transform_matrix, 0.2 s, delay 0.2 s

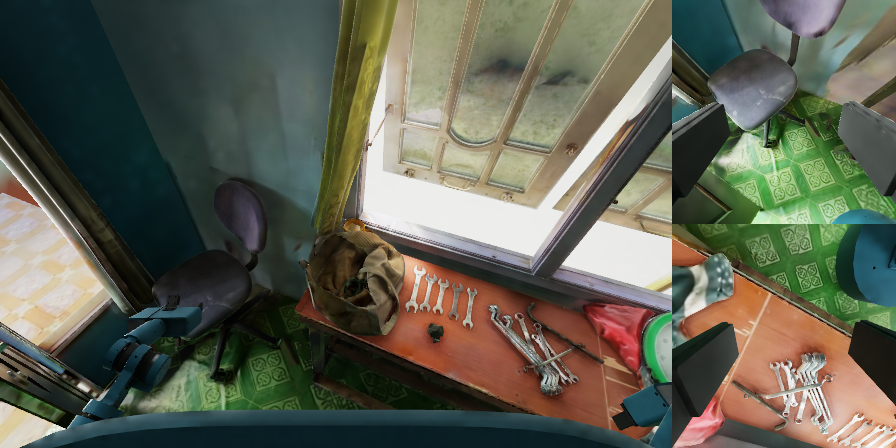R 233 -603 152, 0 0 -100, -9 100 0, 72. L 531 429 68, 73 3 -68, 3 -100 -2, 72. Base. Head 0 45. Camera 61 0 880, 70 0 -71, 0 -100 0
right matrix: -0.996 -0.088 -0.001 0.233 -0.088 0.996 0.002 -0.603 0.001 0.002 -1.000 0.152; gripper: 0.072
left matrix: 0.682 0.028 0.731 0.531 0.004 -0.999 0.035 0.429 0.731 -0.020 -0.682 0.068; gripper: 0.072
base: 0.000 0.000 0.000
head: 0.000 0.782

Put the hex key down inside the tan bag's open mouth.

right matrix: -0.996 -0.090 -0.001 0.233 -0.090 0.996 0.002 -0.603 0.001 0.002 -1.000 0.152
left matrix: 0.682 0.028 0.731 0.531 0.004 -0.999 0.034 0.429 0.731 -0.021 -0.682 0.067
base: 0.019 0.000 0.029
